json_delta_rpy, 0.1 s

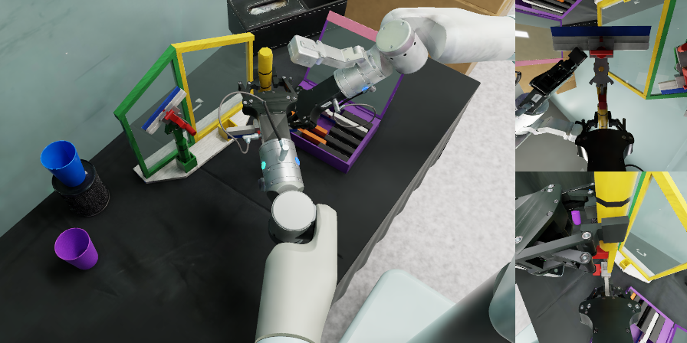R 509 -24 156, 52 56 -64, 73 -68 0, 9. L 531 7 288, 73 -68 9, 68 73 0, 22. Camera 213 419 840, 33 -40 -86, -78 -63 0

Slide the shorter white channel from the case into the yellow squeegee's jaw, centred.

{"right": {"grip": 0.29}, "left": {"grip": 0.00}}
